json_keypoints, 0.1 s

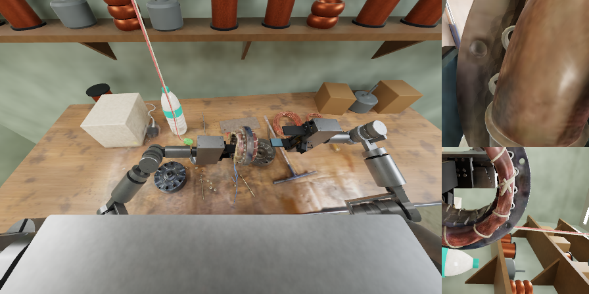R 367 -188 274, -12 98 16, -16 -18 97, 68. L 368 -55 191, 13 -97 -19, -15 -20 97, 35. Base. Head 0 54. Camera 77 1 633, 58 1 -82, 0 -100 -1
{"right": {"points": [381.6, -305.3, 255.2, 374.2, -179.9, 231.9, 360.6, -195.4, 317.0]}, "left": {"points": [352.6, 61.5, 213.7, 363.5, -61.1, 218.0, 371.8, -49.8, 164.6]}, "base": [0.0, 0.0, 0.000], "head": [0.000, 0.949]}

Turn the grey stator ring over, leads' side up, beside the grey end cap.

{"right": {"points": [381.8, -305.5, 255.1, 374.3, -180.1, 231.8, 360.8, -195.7, 316.9]}, "left": {"points": [352.5, 61.5, 213.8, 366.1, -57.4, 200.8, 369.1, -53.3, 181.5]}, "base": [-0.5, -10.1, 0.000], "head": [0.000, 0.948]}
